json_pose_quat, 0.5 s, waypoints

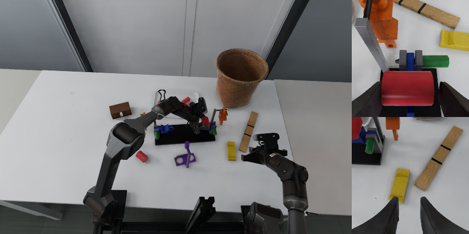R 226 -278 195, 65 13 -74, 20 -98 0, 25. L 397 -92 105, 11 -72 -69, -99 -14 0, 61. Camera -141 24 937, 56 2 -83, 6 -100 2
{"right": {"position": [0.226, -0.278, 0.195], "rotation": [0.037, -0.929, -0.091, -0.356], "gripper": 0.025}, "left": {"position": [0.397, -0.092, 0.105], "rotation": [0.256, 0.694, -0.603, 0.298], "gripper": 0.061}}

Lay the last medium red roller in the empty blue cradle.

{"right": {"position": [0.227, -0.273, 0.197], "rotation": [0.040, -0.930, -0.097, -0.353], "gripper": 0.051}, "left": {"position": [0.391, -0.060, 0.125], "rotation": [0.249, 0.707, -0.591, 0.297], "gripper": 0.062}}
